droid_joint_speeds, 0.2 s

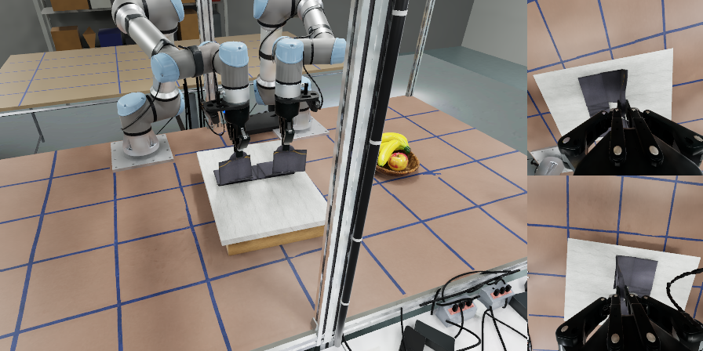R joints 106 -74 87 -103 -91 100, 541 -78 245, -1 0 -100, -99 -11 1, 12. L joints -106 -108 -85 -78 90 -93, 551 76 243, 0 0 -100, 98 -22 0, 12. Camera 1498 -334 815, -78 28 -55, 34 94 0

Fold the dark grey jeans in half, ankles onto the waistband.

[0.08, -0.34, 0.02, 0.32, 0.00, -0.18, 1.00, -0.04, 0.36, -0.05, -0.31, 0.00, 0.22, 1.00]
